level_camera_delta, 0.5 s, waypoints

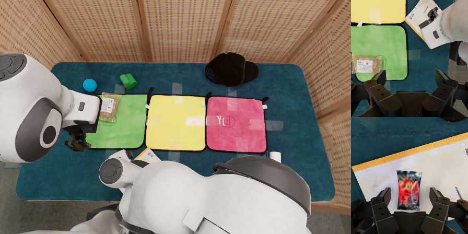R -173 861 43, 1 100 0, 88 -1 47, 65. L -268 576 168, 0 100 -3, -3 -3 -100, 85. Camera 882, 0 94 35, 100 0 0

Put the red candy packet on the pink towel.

R499502500500501501460
